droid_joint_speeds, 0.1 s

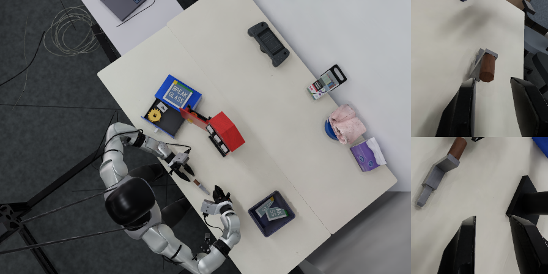R joints -35 -71 32 9 8 -48 54, 259 -129 105, 13 75 -65, 61 45 65, 24. L joints -40 54 -74 -8 -69 -7 -22, 207 -22 53, 16 -96 -22, -85 -25 46, 27. Camera 229 -99 1504, 9 12 -99, 80 -60 0

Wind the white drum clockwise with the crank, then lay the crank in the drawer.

[0.21, -0.01, -0.06, 0.53, 0.12, -0.29, -0.12, 0.70, -0.28, -0.17, -0.02, 0.45, -0.20, 0.27, -0.62, 0.66]
